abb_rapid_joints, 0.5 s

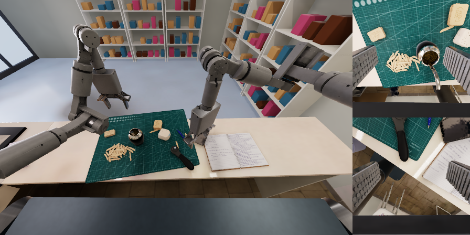R joints -13 81 38 -103 80 109 61, 334 -93 217, -1 1 -100, 62 -78 -1, 81. L joints 17 95 -90 -86 -32 148 -47, 512 298 244, 1 0 -100, -1 -100 0, 81. Torso joints 343. Base. Head 0 48. Camera 59 2 671, 67 0 -74, 0 -100 1
T_ROB_R: MoveAbsJ [-13.0,80.5,38.3,-103.3,80.5,108.6,60.6], vmax, fine, tool0;
T_ROB_R: g_MoveTo 80.6;
T_ROB_L: MoveAbsJ [17.5,95.2,-89.6,-85.9,-32.2,147.6,-47.1], vmax, fine, tool0;
T_ROB_L: g_MoveTo 80.6;
Set_torso [343.4];
Set_base [0.0,0.0,0.0];
Set_head [0.0,48.0];

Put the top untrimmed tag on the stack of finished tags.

Set_base [23.9,-5.4,0.0];
